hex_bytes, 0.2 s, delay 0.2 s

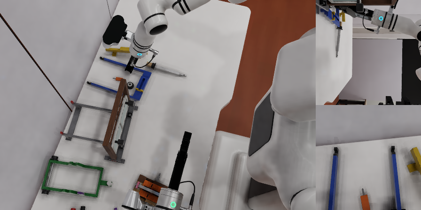R -96 934 515, -26 96 10, 36 0 93, 6. L 74 759 212, 28 0 96, 1 -100 0, 20. Camera 949, 0 93 37, 100 0 0

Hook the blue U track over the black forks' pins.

8428346A48057F67FFFFF800800800800800800AEB
